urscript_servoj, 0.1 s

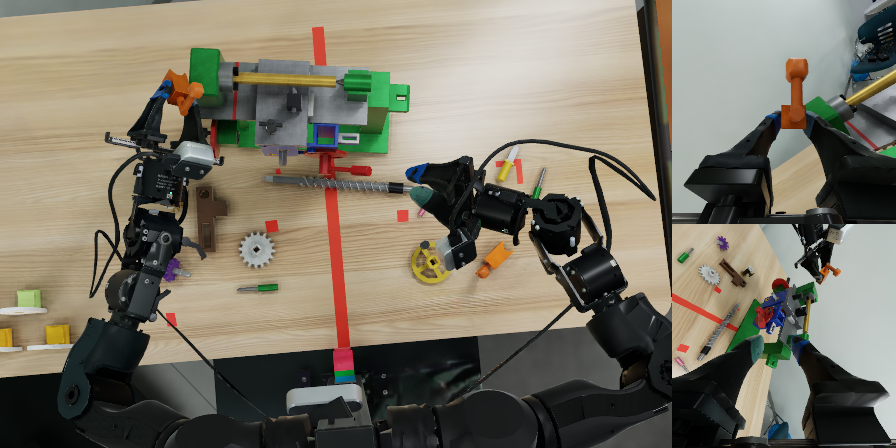R joints 43 71 -58 97 -13 19 38, 317 -114 296, 39 84 -38, 51 15 85, 33. L joints -30 -46 41 84 -17 11 -3, 466 184 324, 97 -25 6, -16 -78 -61, 25. Camera 175 0 1470, 8 -1 -100, -9 -100 0
servoj([0.7459, 1.2470, -1.0095, 1.6920, -0.2187, 0.3289, 0.6554]) # right
rq_move(166) # right
servoj([-0.5283, -0.8077, 0.7128, 1.4643, -0.2915, 0.1982, -0.0484]) # left
rq_move(188) # left

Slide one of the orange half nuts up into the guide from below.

servoj([0.7717, 1.3233, -0.9960, 1.7630, -0.2686, 0.3116, 0.7762]) # right
rq_move(163) # right
servoj([-0.5647, -0.8124, 0.7472, 1.4958, -0.2449, 0.1340, -0.1064]) # left
rq_move(255) # left
